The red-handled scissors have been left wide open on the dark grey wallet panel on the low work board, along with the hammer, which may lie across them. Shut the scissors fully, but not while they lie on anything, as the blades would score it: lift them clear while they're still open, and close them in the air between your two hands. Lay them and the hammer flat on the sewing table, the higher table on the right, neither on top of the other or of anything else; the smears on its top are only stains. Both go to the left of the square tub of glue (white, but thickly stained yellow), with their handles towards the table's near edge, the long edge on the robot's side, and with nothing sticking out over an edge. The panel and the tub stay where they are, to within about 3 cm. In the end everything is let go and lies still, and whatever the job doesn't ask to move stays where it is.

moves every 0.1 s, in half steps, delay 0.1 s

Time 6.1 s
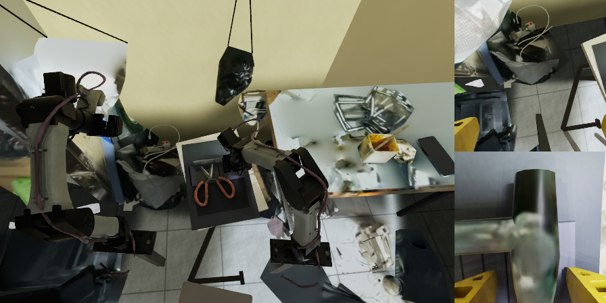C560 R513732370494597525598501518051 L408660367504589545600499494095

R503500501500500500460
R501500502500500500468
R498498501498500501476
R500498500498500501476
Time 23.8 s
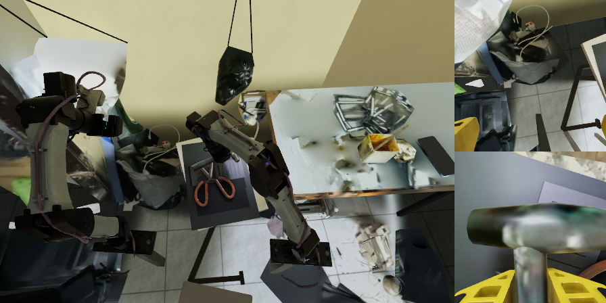C560 R501717374523596514551500414021 L408660367504589545600499494095

R563414459502454499490
R584402463504442498490
R595402474504436500490
R615420496504432498490
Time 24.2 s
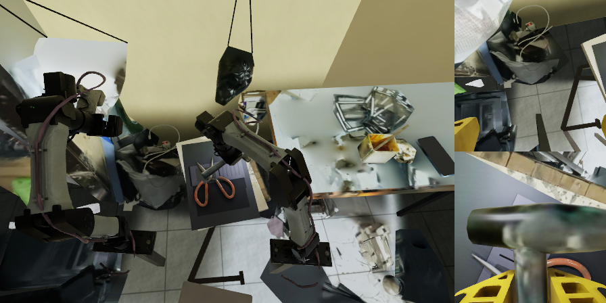C560 R511702365519596519568501426021 L408660367504589545600499494095

R627440510502430495490
R630462527500428496490
R623474536500424496490
R617494549501420497490
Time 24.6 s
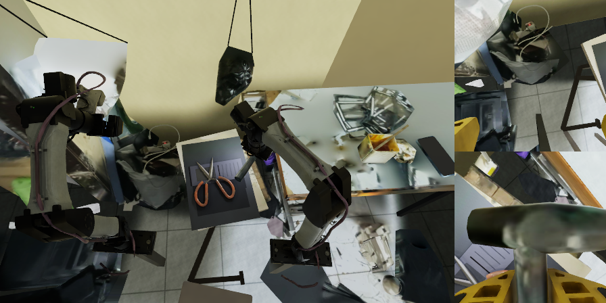C560 R534689364513596525585502448021 L408660367504589545600499494095

R613508560502418499490
R611530569503416501490
R604544580505414502490
R579558578508420503490
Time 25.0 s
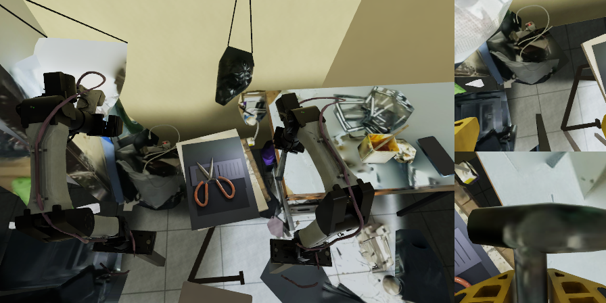C560 R558689368507597524597500475021 L408660367504589545600499494095

R554564575509428505490
R519570563509444505490
R499570555507460506490
R488556544507474508490
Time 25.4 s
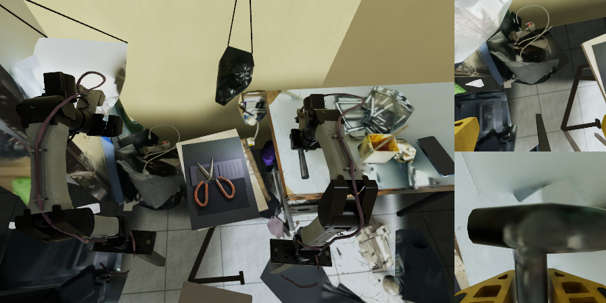C560 R570696373500597524600500501021 L408660367504589545600499494095

R489542541507484508490
R491530541509490507490
R492526538507494506490
R493524535505496507490
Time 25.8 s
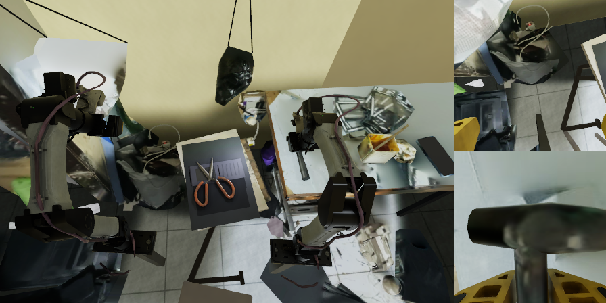C560 R569700374498597526600500509021 L408660367504589545600499494095

R494522533505496507490
R494522533505496507490
R493522531504496505490
R493524531502498506490
R495524530502498506490
R495524530502498506490
R495522530502498506490
R495522530502498506490
R495522530502498506490
R495522530502498506490
R495522530504498505490
R494518528504498505490
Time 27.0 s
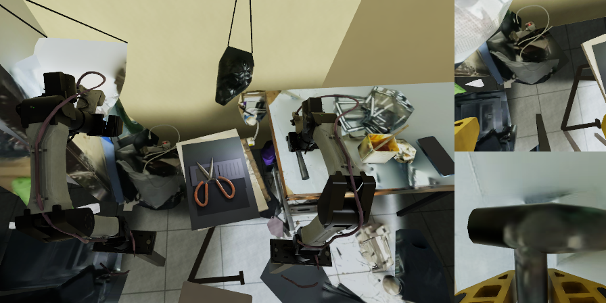C560 R569701375497597525600501509021 L408660367504589545600499494095

R496506523506498504490
R497504514504498505490
R498504512
R498504512
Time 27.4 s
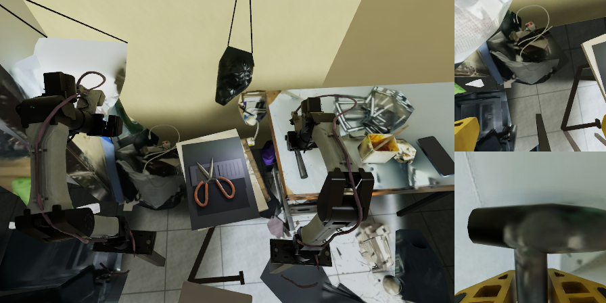C560 R568702377496596526600501510021 L408660367504589545600499494095

R500504511
R500504511
R500504511
R500504511
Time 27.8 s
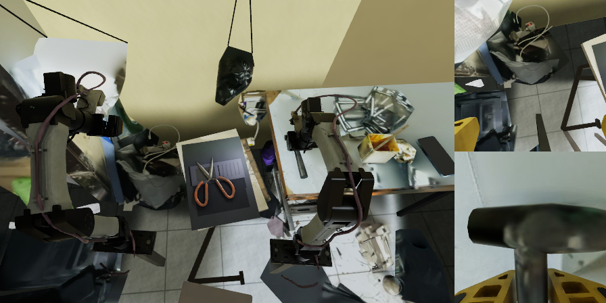C560 R568702377495596526599502510021 L408660367504589545600499494095

R499502509
R500502504
hold
hold
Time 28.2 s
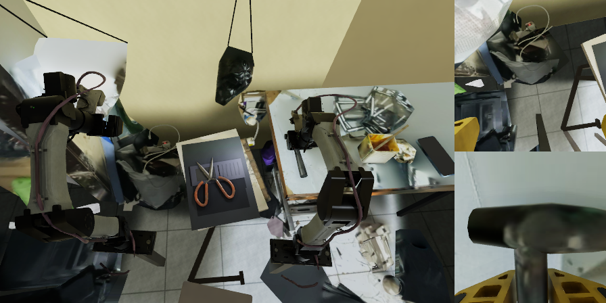C560 R568703378495596527599503510021 L408660367504589545600499494095

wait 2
R500504500
R500504500500500500527
R500506500500500500527
R499504498500500500522
R500502494
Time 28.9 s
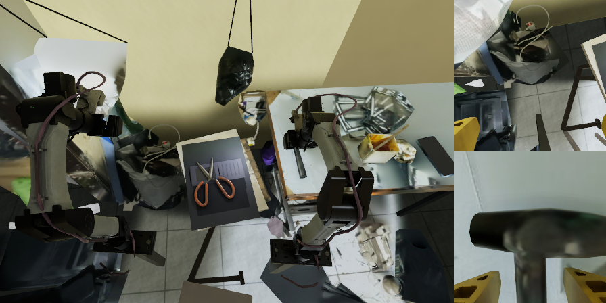C560 R568702379494596529599503511046 L408660367504589545600499494095

R499480487
R498456486
R490426480493498499500
R482410473493494499500
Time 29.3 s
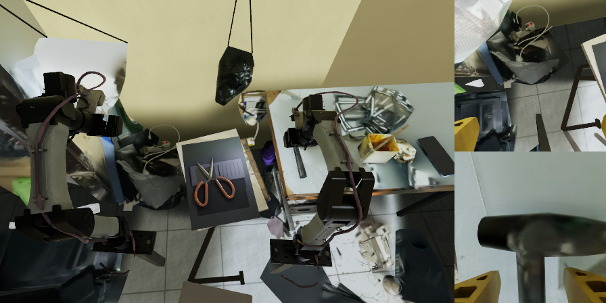C560 R568698380494595531599503511047 L408660367504589545600499494095

R444440452484482498500
R409480431476470495500
R377524416469460493480
R373544416469456489480
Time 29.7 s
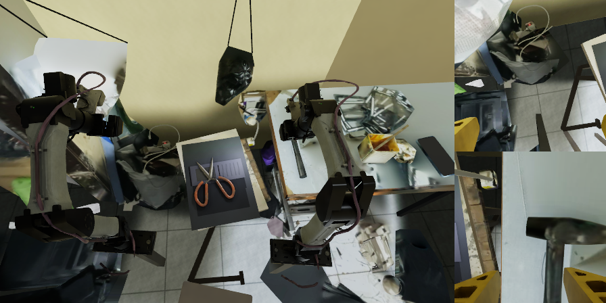C560 R559688378491595529598503521042 L408660367504589545600499494095

R381562421472458485489
R387578425472458484500
R392592432473458481500
R395598439475460480500
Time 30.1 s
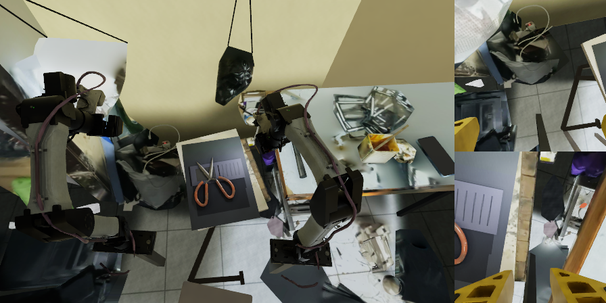C560 R536694369488598517589502546027 L408660367504589545600499494095

R398602442479458480500
R400602446483458479500
R405604448485458478500
R410606450486456477500
